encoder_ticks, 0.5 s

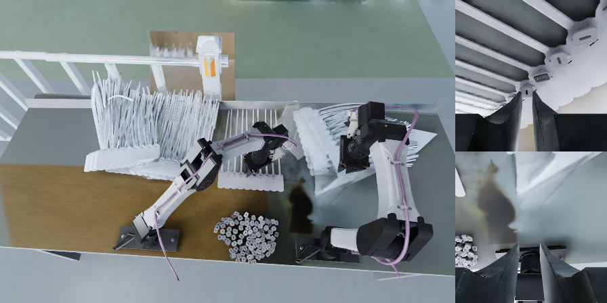R joints -5 76 79 -80 0 0, 220 -327 209, 24 -2 -97, -8 -100 0, 23. L joints -52 143 124 -73 0 4, 274 -35 19, -2 1 -100, -83 -56 1, 11. Camera -173 29 969, 49 2 -87, 6 -100 1
1996,2912,2952,1142,2049,2051,23,1459,3671,3462,1219,2049,2098,11

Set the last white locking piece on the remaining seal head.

1996,2912,2952,1142,2049,2051,23,1459,3671,3458,1219,2049,2098,22
